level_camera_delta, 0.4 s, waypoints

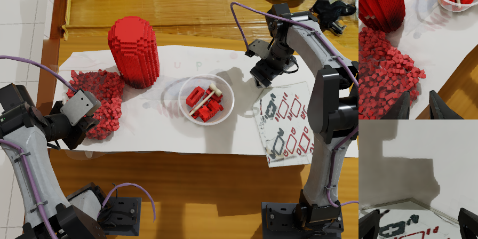R 260 883 444, -2 100 -6, 76 5 65, 74. L -228 760 266, 48 77 42, 67 -1 -75, 19. Camera 933, -1 94 33, 100 1 0

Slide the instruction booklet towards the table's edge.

R530498511504542497512 L500500500500500500500
